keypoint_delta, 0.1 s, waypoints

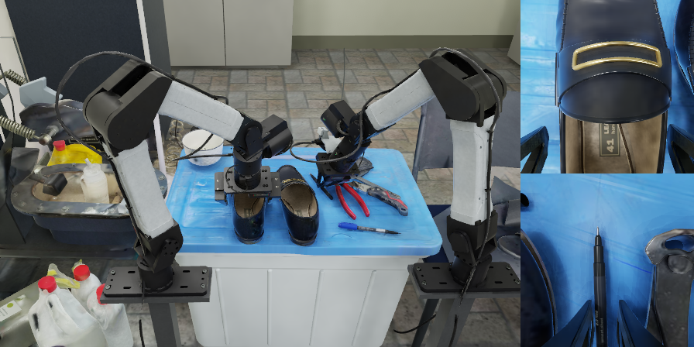R 166 685 942, -32 89 31, 92 21 34, 22. L -28 643 818, -2 93 37, 100 0 7, 97. Camera 702, 0 57 82, 100 0 0

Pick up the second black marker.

R497501499498500498506501501 L494503495504505488494502490
